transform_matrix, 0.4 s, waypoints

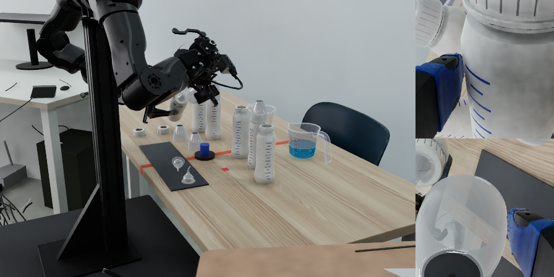R 235 -37 202, 22 71 -67, 22 -70 -68, 42. L 236 101 137, 89 -34 -30, -43 -45 -78, 47. Camera -270 -1127 508, 42 84 -34, 90 -45 0
right matrix: 0.951 0.220 0.216 0.235 0.000 -0.701 0.713 -0.037 0.309 -0.679 -0.667 0.202; gripper: 0.042
left matrix: -0.127 -0.433 0.892 0.236 -0.829 -0.447 -0.335 0.101 0.544 -0.783 -0.302 0.137; gripper: 0.047

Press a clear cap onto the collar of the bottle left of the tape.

right matrix: 0.957 0.152 0.247 0.232 -0.111 -0.596 0.795 0.022 0.268 -0.788 -0.554 0.194; gripper: 0.025
left gripper: 0.028
